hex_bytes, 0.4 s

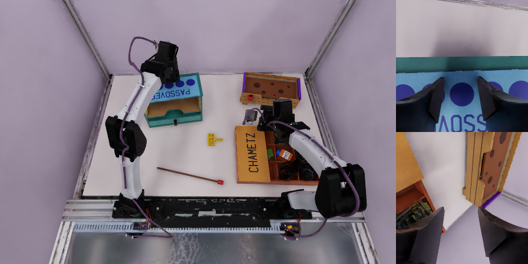R 313 808 529, -7 69 72, 11 -71 70, 56. L -150 719 677, -10 69 72, 99 0 15, 53. Camera 954, -2 87 49, 100 2 0

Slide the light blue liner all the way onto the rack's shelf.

8255E0746B418D88455FB7FC7F77FE80A7F2807678
